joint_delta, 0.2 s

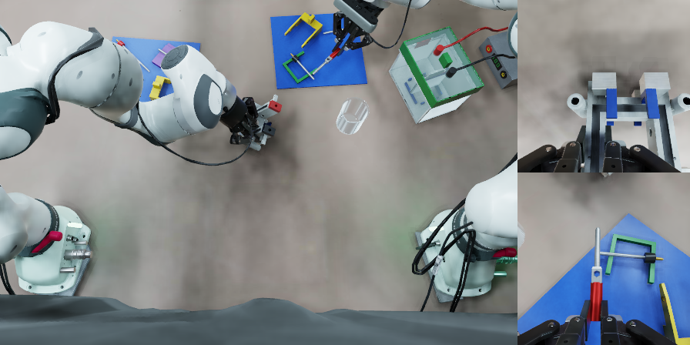R joints -1 36 24 -106 16 128 -130, 526 -232 72, -31 36 -88, 70 71 5, 14. L joints -51 21 -12 -130 -68 163 -73, 260 2 76, -13 -49 -86, 97 -25 0, 21. Camera -172 1 1146, 29 0 -96, 1 -100 1

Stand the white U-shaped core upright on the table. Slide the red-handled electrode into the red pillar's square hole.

R519546521548489493448486 L501502501500500500501479
